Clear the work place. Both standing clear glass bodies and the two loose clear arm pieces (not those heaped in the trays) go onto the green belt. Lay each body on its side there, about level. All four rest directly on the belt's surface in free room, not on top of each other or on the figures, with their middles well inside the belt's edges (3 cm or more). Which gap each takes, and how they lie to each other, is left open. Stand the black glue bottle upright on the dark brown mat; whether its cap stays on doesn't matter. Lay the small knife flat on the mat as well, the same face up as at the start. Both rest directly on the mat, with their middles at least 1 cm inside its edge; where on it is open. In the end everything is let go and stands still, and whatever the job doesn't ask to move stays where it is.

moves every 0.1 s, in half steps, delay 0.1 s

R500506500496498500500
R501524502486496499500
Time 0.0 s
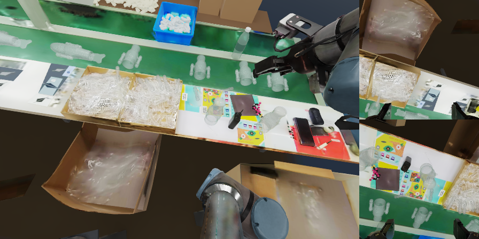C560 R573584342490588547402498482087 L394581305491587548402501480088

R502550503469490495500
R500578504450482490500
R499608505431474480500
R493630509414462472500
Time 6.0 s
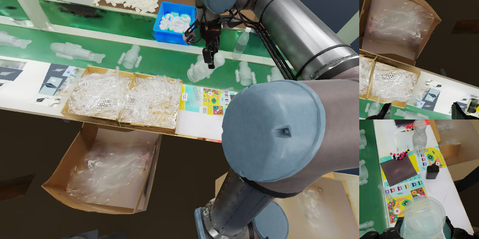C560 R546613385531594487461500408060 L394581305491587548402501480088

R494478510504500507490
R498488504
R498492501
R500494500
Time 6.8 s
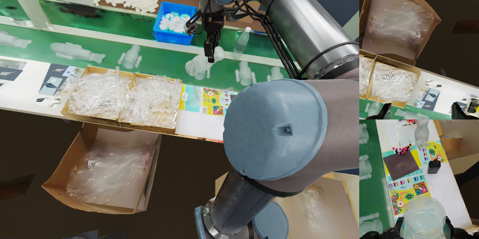C560 R545609387527596489461500408060 L394581305491587548402501480088

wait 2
R495510507499500503490
R480534533503500510490
R460568570507502519490
R437608614510504533490
R414644654516506546490
R395674689522506557490
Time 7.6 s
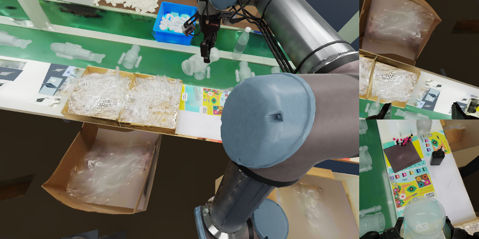C560 R541616394520598491460500408060 L394581305491587548402501480088

R413642655518506547490
R406656671521504552490
R401666679524502558490
R422634643520502546490
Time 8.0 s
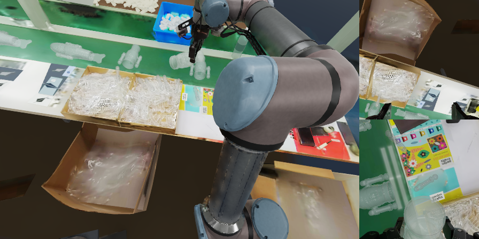C560 R530635414498600499458498409060 L394581305491587548402501480088

R416646653524500553490
R414650654526498557490
R414656657529496562490
R416654649529494562490
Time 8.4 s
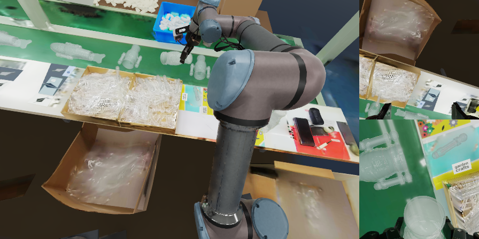C560 R519653433476597509458498409060 L394581305491587548402501480088

R426638627529494557490
R440614600526494548490
R457584569518496536490
R474554543513496522490
